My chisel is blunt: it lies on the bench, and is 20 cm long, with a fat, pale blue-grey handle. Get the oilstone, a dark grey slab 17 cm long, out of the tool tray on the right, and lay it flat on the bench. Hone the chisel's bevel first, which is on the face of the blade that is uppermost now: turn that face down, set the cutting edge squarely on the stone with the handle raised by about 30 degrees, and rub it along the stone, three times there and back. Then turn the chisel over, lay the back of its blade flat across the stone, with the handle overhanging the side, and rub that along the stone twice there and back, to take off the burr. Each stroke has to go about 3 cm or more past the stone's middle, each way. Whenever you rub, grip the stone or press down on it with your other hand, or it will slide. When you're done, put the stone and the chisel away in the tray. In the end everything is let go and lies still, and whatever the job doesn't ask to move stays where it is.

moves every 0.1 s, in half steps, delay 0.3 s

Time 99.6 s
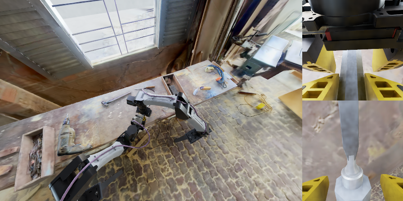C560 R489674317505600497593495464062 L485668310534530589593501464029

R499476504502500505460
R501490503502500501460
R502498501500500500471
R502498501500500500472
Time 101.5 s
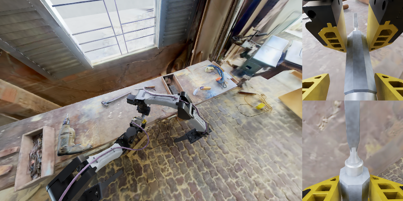C560 R490670317503600499594496465029 L482671306534534588593502463053

R539456549502470505490 L462448454492502499500
R550476544501464503490 L459464457483504504500
R559494543501460498490 L453480455478506509500
R566502546501456498490 L442484449470506512500
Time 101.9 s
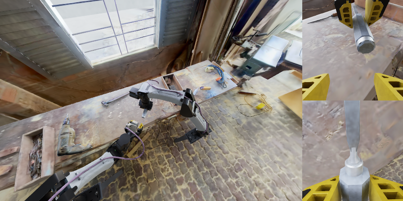C560 R494661325501600500596499472029 L477660296535533588593502463053

R537500537501466503490 L455492462475504510500
R535496543502468505490 L456494462475506510500
R539496544504468506490 L455504460472508513500
R555498546503464503490 L444496456469508514500
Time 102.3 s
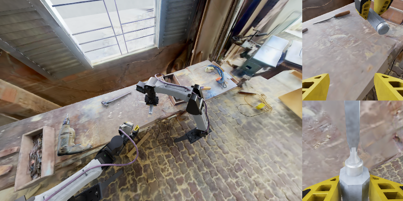C560 R506658332503600498599497487029 L471651290536538585592501461053

R543498539502472505490 L455492462475506510500
R543498546502474505490 L463490463477506511500
R545502547502474505490 L466494464477508511500
R554504550501472503490 L463486467479508511500
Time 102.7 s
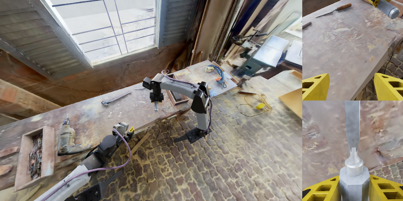C560 R515657338503600499600497500029 L464647286536547581591501459053

R561506555503474503490 L470482476485506507500
R564506558502476505490 L485486484492506505500
R560508552502478505490 L494498487492506504500
R557508553502478505490 L495502492494504504500
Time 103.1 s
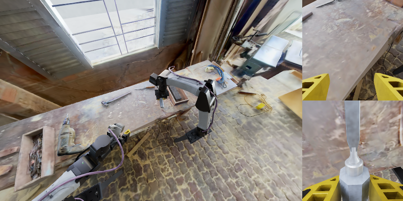C560 R525656345503600498600497510029 L459645282535555576591500458053

R555510553502476505490 L496496494
R553510552503476503490 L496492499
R556510551503478503490 L498490499
R559510554503478503490 L500490500
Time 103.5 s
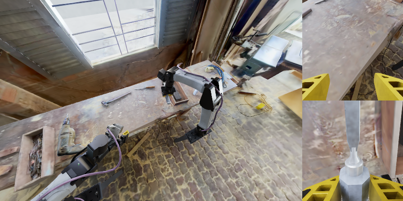C560 R537657353503600498599498516029 L458645280535559573590500456053

R558508551502478505490 L500492500
R556508551502478505490 L500496500
R549510546502480505490
R540510543501482503490
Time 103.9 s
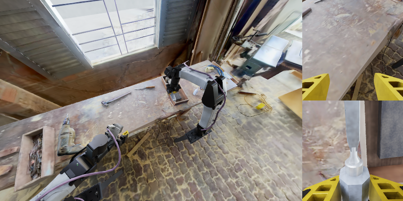C560 R548657360503600498597498523029 L458644280535559572590501456053

R530510539501484503490
R514510531501488503490
R508512529500492504490
R507514528500494504490
